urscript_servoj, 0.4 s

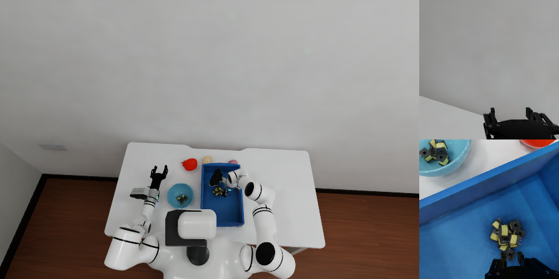R joints 79 108 -17 31 -40 34 -43, 408 -96 36, 12 10 -99, 94 -34 8, 26. L joints -14 -120 118 19 -33 60 -27, 473 277 153, 100 -7 -6, -4 -93 36, 62. Camera -112 -36 1417, 53 4 -84, 8 -100 1
servoj([1.3734, 1.8909, -0.2967, 0.5450, -0.6932, 0.5982, -0.7552]) # right
rq_move(148) # right
servoj([-0.2432, -2.0889, 2.0578, 0.3238, -0.5706, 1.0543, -0.4728]) # left
rq_move(0) # left

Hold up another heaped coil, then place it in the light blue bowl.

servoj([1.3412, 1.9465, -0.2835, 0.4495, -0.6879, 0.6267, -0.7926]) # right
rq_move(255) # right
